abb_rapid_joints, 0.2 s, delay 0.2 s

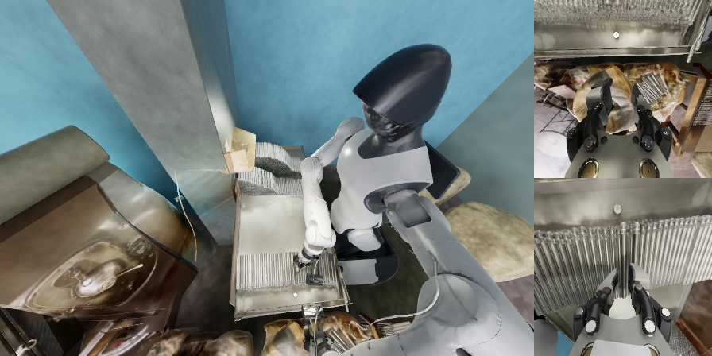R joints -18 -116 -11 -57 -36 6 66, 316 274 115, 27 26 -93, 96 -8 26, 16. L joints 126 36 -72 -80 66 -35 46, 314 503 189, 1 -38 -93, -100 -3 0, 29. Camera 476 444 1009, -4 -64 -77, -100 6 -1
T_ROB_R: MoveAbsJ [-17.7,-116.3,-10.6,-57.5,-35.5,5.7,65.7], vmax, fine, tool0;
T_ROB_R: g_MoveTo 16.0;
T_ROB_L: MoveAbsJ [125.6,36.4,-72.2,-79.8,65.9,-34.5,46.3], vmax, fine, tool0;
T_ROB_L: g_MoveTo 29.5;

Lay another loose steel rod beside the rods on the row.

T_ROB_R: MoveAbsJ [-13.2,-107.6,-7.2,-73.1,-34.4,9.6,71.6], vmax, fine, tool0;
T_ROB_L: g_MoveTo 29.6;
